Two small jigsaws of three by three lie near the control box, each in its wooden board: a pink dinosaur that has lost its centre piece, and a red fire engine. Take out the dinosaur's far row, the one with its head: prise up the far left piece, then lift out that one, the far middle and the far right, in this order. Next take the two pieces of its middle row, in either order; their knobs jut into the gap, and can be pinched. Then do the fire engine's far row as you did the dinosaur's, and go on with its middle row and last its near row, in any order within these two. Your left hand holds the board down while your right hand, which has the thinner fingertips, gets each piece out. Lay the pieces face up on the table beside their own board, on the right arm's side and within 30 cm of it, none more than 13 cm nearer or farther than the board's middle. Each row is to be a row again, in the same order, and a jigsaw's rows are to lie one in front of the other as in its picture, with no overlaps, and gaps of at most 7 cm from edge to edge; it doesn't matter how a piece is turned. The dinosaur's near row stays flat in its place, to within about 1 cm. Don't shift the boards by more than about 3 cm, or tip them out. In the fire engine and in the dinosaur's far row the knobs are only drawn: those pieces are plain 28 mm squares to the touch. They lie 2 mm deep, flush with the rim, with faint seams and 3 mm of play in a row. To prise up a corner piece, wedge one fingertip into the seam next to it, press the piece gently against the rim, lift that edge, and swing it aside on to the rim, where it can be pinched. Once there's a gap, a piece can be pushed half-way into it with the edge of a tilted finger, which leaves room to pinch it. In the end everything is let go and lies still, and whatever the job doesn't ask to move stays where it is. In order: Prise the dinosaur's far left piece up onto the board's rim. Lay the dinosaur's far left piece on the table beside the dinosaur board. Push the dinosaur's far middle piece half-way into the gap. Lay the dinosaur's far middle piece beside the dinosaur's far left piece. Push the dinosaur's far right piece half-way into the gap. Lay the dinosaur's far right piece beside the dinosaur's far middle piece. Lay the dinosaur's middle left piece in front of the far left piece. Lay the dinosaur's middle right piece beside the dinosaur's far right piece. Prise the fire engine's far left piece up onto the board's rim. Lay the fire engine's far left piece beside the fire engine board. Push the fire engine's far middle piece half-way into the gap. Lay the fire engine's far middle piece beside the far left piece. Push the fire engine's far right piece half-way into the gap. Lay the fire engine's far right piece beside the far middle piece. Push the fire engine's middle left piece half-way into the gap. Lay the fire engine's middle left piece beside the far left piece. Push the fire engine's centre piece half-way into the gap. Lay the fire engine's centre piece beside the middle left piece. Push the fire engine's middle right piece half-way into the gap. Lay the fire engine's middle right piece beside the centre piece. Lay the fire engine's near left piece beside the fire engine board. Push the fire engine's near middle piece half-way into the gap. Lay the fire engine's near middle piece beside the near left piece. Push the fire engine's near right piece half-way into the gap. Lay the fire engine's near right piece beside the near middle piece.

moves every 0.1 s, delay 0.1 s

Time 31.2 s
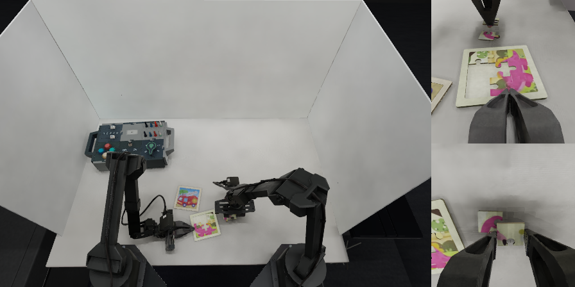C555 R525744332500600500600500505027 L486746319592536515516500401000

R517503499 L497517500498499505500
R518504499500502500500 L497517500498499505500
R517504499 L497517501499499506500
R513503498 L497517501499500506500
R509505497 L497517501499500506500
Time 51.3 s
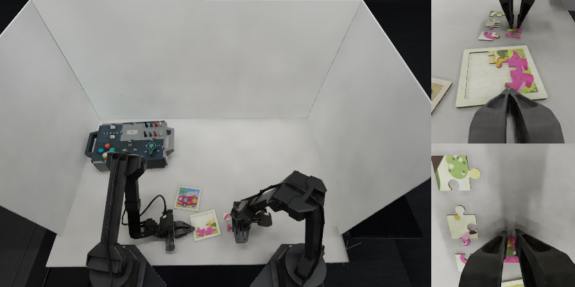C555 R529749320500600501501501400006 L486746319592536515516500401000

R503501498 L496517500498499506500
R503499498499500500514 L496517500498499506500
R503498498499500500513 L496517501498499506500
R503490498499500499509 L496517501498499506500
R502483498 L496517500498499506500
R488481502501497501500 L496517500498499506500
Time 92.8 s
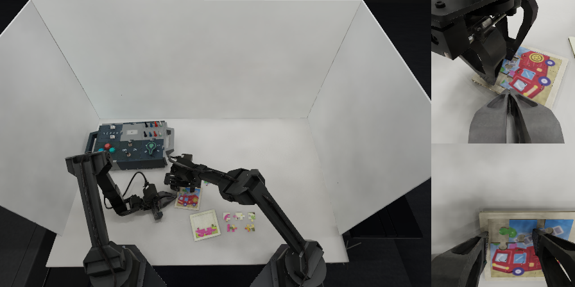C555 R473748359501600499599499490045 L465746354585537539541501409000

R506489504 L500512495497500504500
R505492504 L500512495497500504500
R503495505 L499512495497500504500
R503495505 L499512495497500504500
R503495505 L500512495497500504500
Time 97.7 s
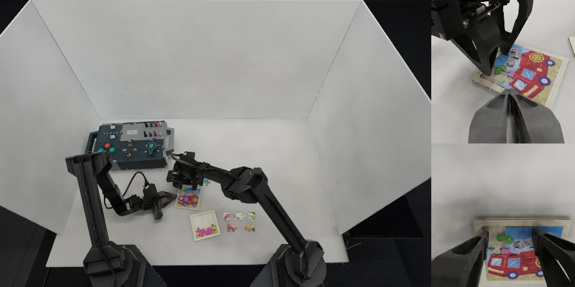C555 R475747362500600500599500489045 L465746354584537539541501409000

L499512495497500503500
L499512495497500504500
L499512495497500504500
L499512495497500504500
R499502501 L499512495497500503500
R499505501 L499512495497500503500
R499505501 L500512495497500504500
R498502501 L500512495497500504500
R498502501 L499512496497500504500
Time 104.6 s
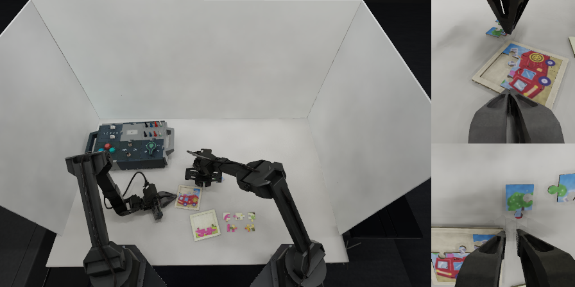C555 R494745364500600499600500492010 L465746354584537539541501409000

R480505490 L500512495497500503500
R485503492 L500512495497500503500
R491504496 L500512495497500503500
R495505499 L500512495497500503500
R493503500 L499512495496500504500
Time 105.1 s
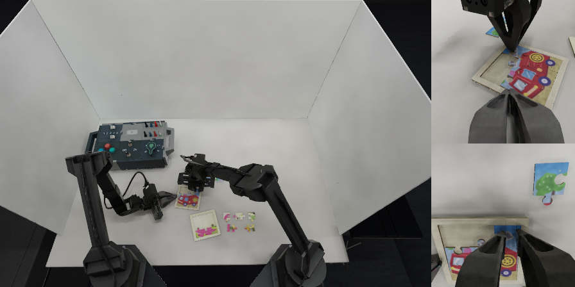C555 R487748360500600499599500490010 L465746354584537539541501409000

R489501500 L499512495496500504500
R485501498 L500512494497500504500
R483501497 L500512494497500503500
R484501495 L500512495497500504500
R487501495 L500512495497500504500
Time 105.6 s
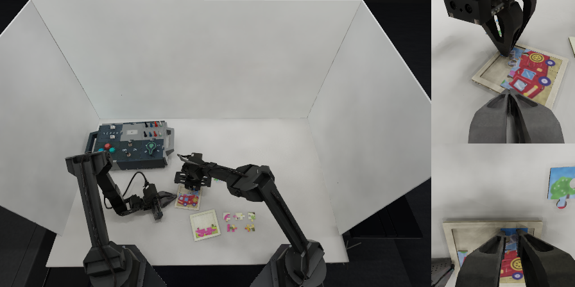C555 R483748361500600500599500489010 L465746354584537539541501409000

R492495495 L500512495497500504500
R494489495 L500512495497500504500
R496488495 L500512495497500504500
R496487498 L500512495497500504500
R499489502501500501536 L500512495497500504500
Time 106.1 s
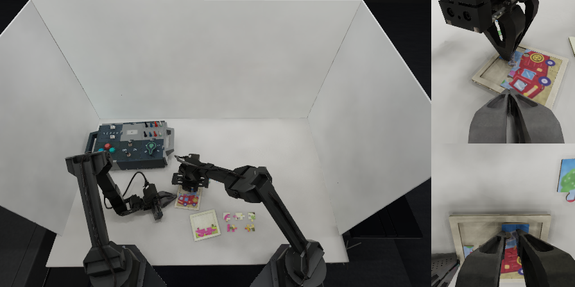C555 R481748359501600498599499490009 L465746354584537539541501409000

R502490505501501502536 L500512495497500504500
R503490505501501502523 L500512495497500503500
R503494504501500501505 L500512495497500503500
R502496503 L500512495497500504500
R502496502 L500512495497500504500
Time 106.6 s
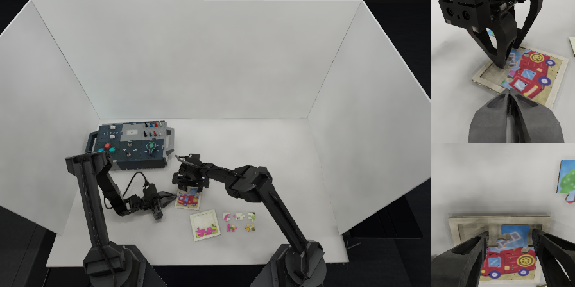C555 R481748360500600498599499489045 L465746354584537539541501409000

R502499501 L499512495497500504500
R502502501 L500512495497500504500
R503503500 L500512495497500503500
R503502500 L500512495497500503500
R503502500 L500512495497500504500
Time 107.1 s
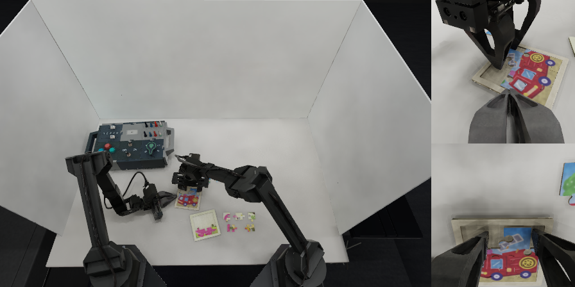C555 R480748360499600499599501489045 L465746354584537539541501409000

R503502500 L500512495497500504500
R503502500 L499512495497500504500
R503502500 L500512495497500504500
R503502500 L500512495497500503500
R503502500 L500512495497500503500
R503502500 L500512495497500504500
R503502500500499499475 L500512495497500504500
R503502500500499499475 L499512495497500504500
R502502500500500500485 L500512495497500504500
R502502499500500500494 L500512495497500503500
R502502499500500500494 L500512495497500504500
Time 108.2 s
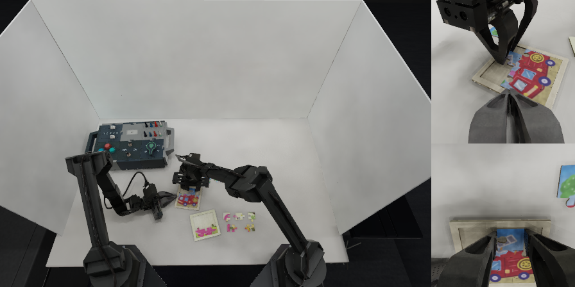C555 R481748361500600500599500489027 L465746354584537539541501409000

R502502498500499500494 L500512495497500504500
R500495500500499500504 L500512495497500504500
R499487502 L500512495497500504500
R506483504 L500512495497500504500
R512480506 L500512495497500504500
R524481511501498501500 L500512495497500504500
R535484514501497501500 L500512495497500504500
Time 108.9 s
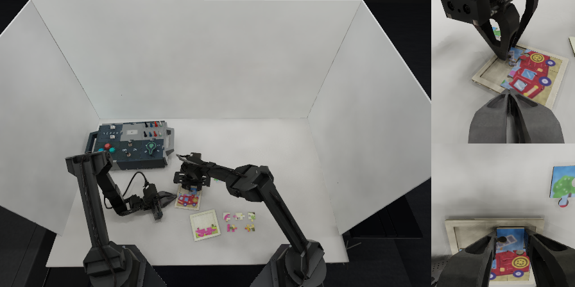C555 R484747361501600499600499490027 L465746354584537539541501409000

R528487512 L500512495497500503500
R530488512 L500512495497500503500
R533489511501497501500 L500512495497500504500
R532488510501497501500 L500512495497500504500
R537489513501498501500 L500511495497500503500
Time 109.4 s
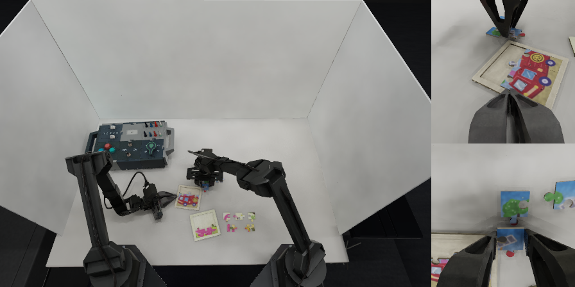C555 R497746366501600498600499494027 L465746354584537539541501409000

R539489513501497501500 L500512495497500503500
R536490512 L500512495497500504500
R536491512501498501500 L500512495497500504500
R535492510501497501500 L500512495497500504500
R533493509 L500512495497500504500
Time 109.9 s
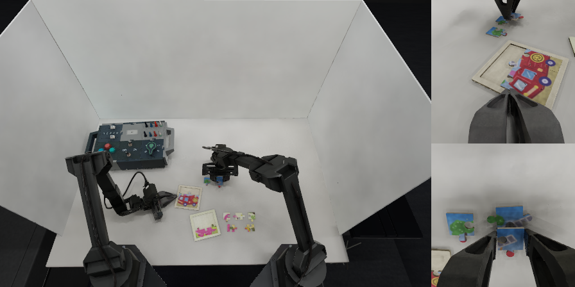C555 R513746372501600498600499499027 L465746354584537539541501409000

R523492507 L500512495497500504500
R519494506502499501500 L500512495497500504500
R515496505 L500512495497500504500
R515497505 L500512495497500504500
R514497504501499500500 L500512495497500503500
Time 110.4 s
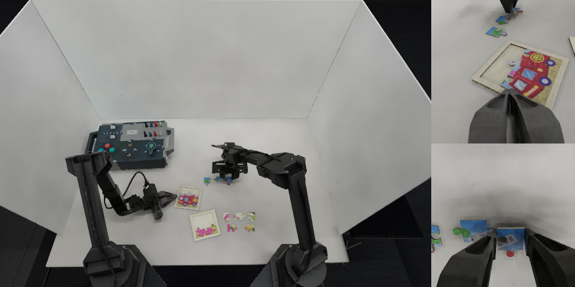C555 R522747375500600499600500500027 L465746354584537539541501409000

R511496503 L500512495497500503500
R507498501 L500512494497500504500
R504501499 L500512494497500504500
R504502498 L500512495497500503500
R503505497 L500512495497500503500
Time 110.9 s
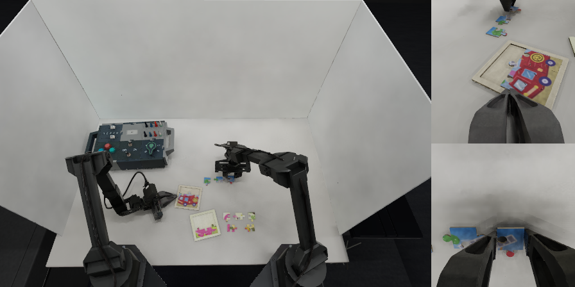C555 R524747377499600501600501501027 L465746354584537539541501409000

R504507496 L500512494497500503500
R504507496 L500512494497500503500
R504505496 L500512495497500503500
R504504495 L499512495497500504500
R504504495 L500512495496500504500
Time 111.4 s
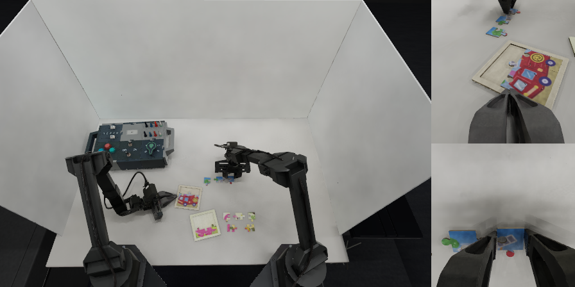C555 R524749377499600501600501501027 L465746354584537539541501409000

R504504495 L499512495496500504500
R504504495 L500512495497500503500
R504504495 L500512495497500504500
R504504495 L500512494497500503500
R504504495 L500512495497500503500
R504504495 L500512494496500504500
R504502495498499499514 L500512494496500504500
R504501495498499499512 L500512495497500503500
R505493496498500499507 L500512495497500503500
R505486496 L500512494496500504500
R498483495499508500500 L500512494496500504500
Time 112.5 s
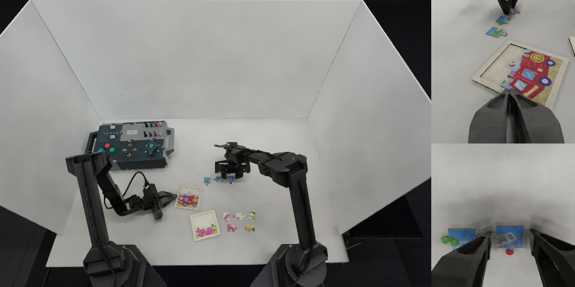C555 R524749376500600499600500501038 L465746354584537539541501409000

R490480496501516500500 L500512495497500503500
R480484492501520500500 L500512495497500503500
R472488489501520501500 L500512494496500504500
R467489489502520501471 L500512494496500504500
R466489490502520501471 L500512495497500503500
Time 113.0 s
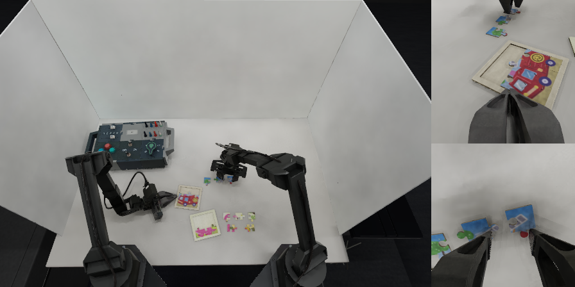C555 R520746373501600498597499477038 L465746354584537539541501409000

R467490491502520501484 L500512495497500503500
R468491491501520501500 L500512494496500504500
R468493490501520500500 L500512494496500504500
R469496489500521500500 L500512495497500503500
R469498488500520500500 L500512495497500503500
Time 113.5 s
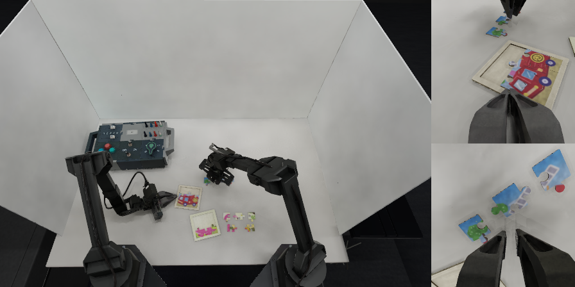C555 R505744367500600500581500442009 L465746354584537539541501409000

R469498488500520500500 L500512494496500504500
R469498488500520500500 L500512494496500504500
R469499487500520499500 L500512495497500503500
R469498488500521500500 L500512495497500503500
R470498487500521500500 L500512494496500504500
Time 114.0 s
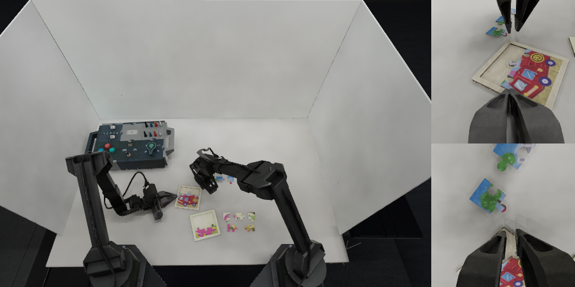C555 R492744362500600500556500417009 L465746354584537539541501409000

R470497488500520500500 L500512494496500504500
R470498488499520499500 L500512495497500503500
R469500487499520499500 L500512495497500503500
R470501487500521500500 L500512494496500504500
R474503489500521500500 L500512494496500504500
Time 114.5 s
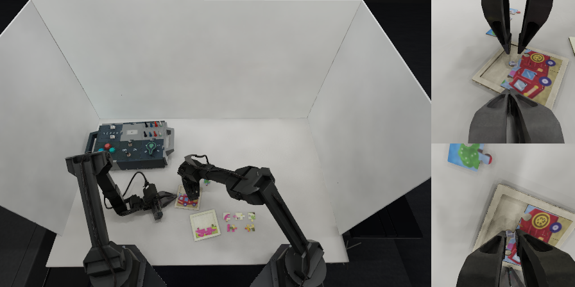C555 R479745357500600499524499403009 L465746354584537539541501409000

R479504491500520500500 L500512495497500503500
R486502494500520500500 L500512495497500504500
R491501496500521500500 L500512494496500504500
R495502498500513500500 L500512495497500503500
R497505499499505499500 L500512495497500504500
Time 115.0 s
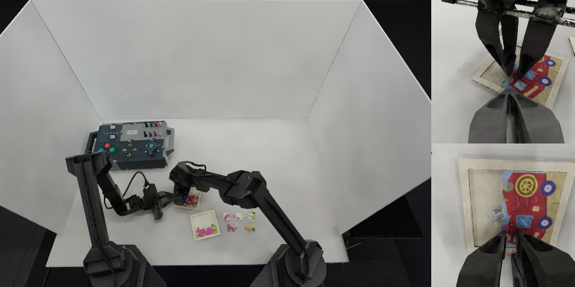C555 R472747354500600500491500400009 L465746354584537539542501409000

R500503504 L500512494496500504500
R502500510 L500512495497500503500
R505500514 L500512495497500504500
R508500519 L500512494496500504500
R509500519 L500512495497500503500
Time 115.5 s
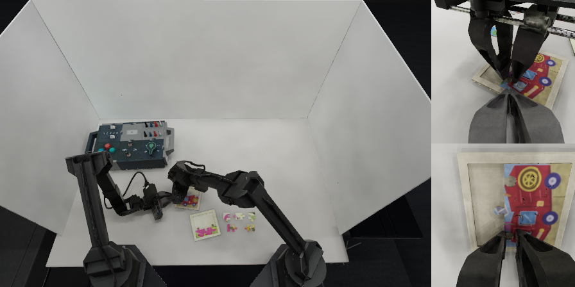C555 R471748356500600499490499401009 L465746354584537539542501409000

R510500517 L500512495497500504500
R509495511 L500512494496500504500
R507489507 L500512495497500503500
R505487505 L500512495497500504500
R503487504 L500512494496500504500
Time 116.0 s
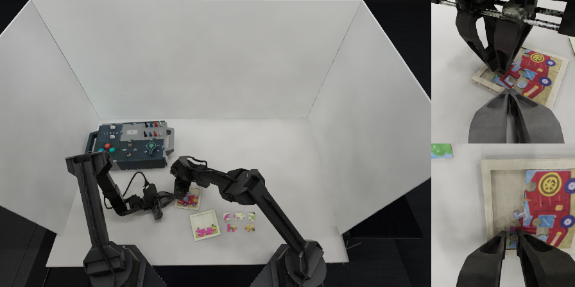C555 R473748360500600498488498401009 L465746354584537539542501409000

R497488498501499501540 L499512495497500503500
R494489494502499501540 L500512495497500504500
R493490491502499501526 L500512494497500503500
R493490489501499501507 L499512495497500503500
R495493491 L499512495497500504500
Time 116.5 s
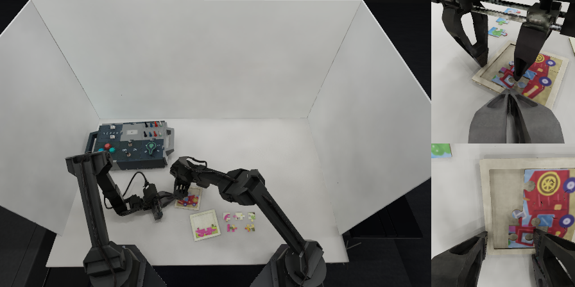C555 R472748359500600499488499401047 L465746354584537539542501409000

R497496494 L500512494496500504500
R499496496 L500512495497500503500
R499498496 L500512495497500503500
R500501495 L500512494496500504500
R501502495 L500512494496500504500
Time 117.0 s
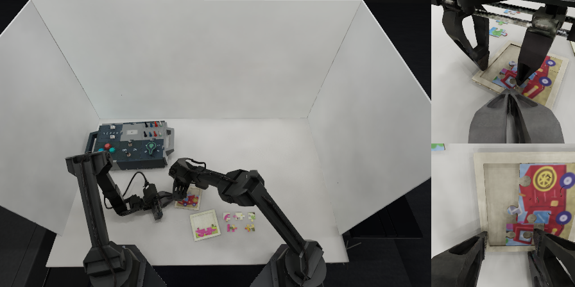C555 R471748358499600500489500401048 L465746354584537539542501409000

R501502495 L499512495497500503500
R501502494 L499512495497500503500
R502502493 L500512494496500504500
R502502493 L500512494496500504500
R502502493 L499512495497500503500
R503502494 L499512495497500504500
R503502494 L500512494496500504500
R502502495 L500512495497500503500
R502502495499500498472 L499512495497500504500
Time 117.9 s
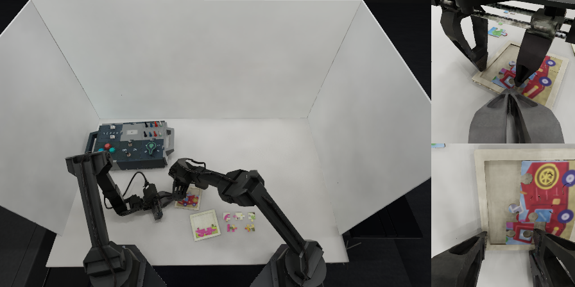C555 R471748359498600501489500401048 L465746354584537539542501409000

R502502495499500498472 L500512494496500504500
R502502494499499499484 L500512495497500503500
R501500496499499499494 L499512495497500503500
R501500497499499499494 L500512494496500504500
R501500497499500499494 L500512494496500504500
R499493498499500499504 L499512495497500503500
R496486500 L499512495497500503500
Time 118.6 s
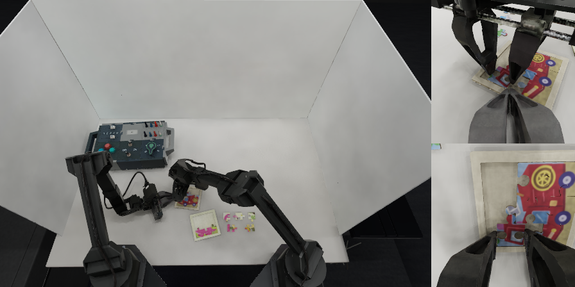C555 R471748358499600500489500401027 L465746354584537539542501409000

R503483502500498500500 L500512494497500503500
R511481505 L500512494497500503500
R524481508502497502500 L500512495497500504500
R534482511502496502500 L500512495497500504500
R532485512502497502500 L500512495496500504500
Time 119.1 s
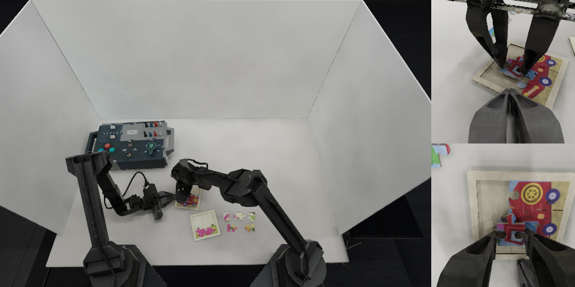C555 R476746356502600498493498400027 L465746354584537539542501409000

R534487512502497502500 L500512495496500504500
R535489510502496502500 L499512495497500503500
R536490510502496502500 L499512495497500504500
R528489511502498502500 L500512494497500503500
R522493509 L500512495497500503500
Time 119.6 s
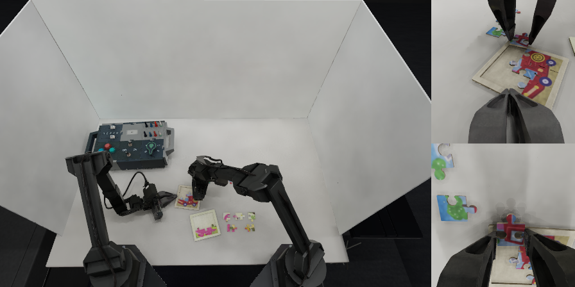C555 R490746358501600498498498400027 L465746354584537539542501409000

R518496507502498501500 L500512494496500504500
R517497507 L500512494496500504500
R515496507 L499512495497500503500
R513495508502499501500 L499512495497500503500
R507496508 L500512494496500504500
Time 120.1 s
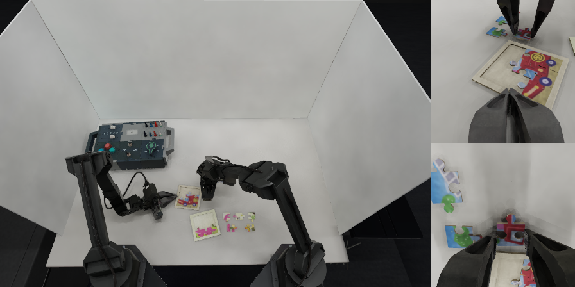C555 R499748359501600498501498400027 L465746354584537539542501409000

R503498507 L500512494496500504500
R502498506 L499512495497500503500
R502500505 L499512495497500503500
R503503504 L500512494496500504500
R503504504 L500512494496500504500
